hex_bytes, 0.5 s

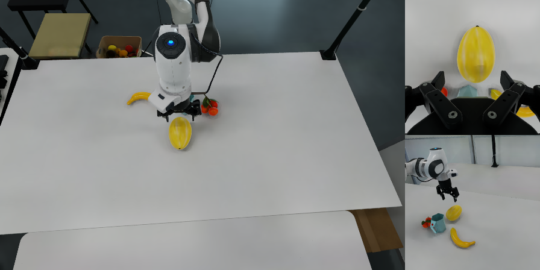R -66 714 404, 0 100 -2, -100 0 -5, 89. Camera 856, 2 90 43, 100 -2 0

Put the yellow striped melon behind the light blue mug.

6117C76D87FE8047F8002
